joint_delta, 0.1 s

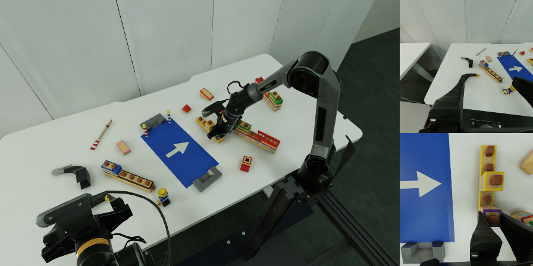R joints 28 108 -50 -17 22 32, 320 -161 40, 25 5 -97, 19 -98 0, 31. L joints 0 0 -28 6 63 -3, 112 329 288, 86 9 -51, 8 -100 -4, 100. Camera -179 207 804, 55 -30 -78, -48 -88 0

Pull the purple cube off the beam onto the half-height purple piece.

R495499497504503493469
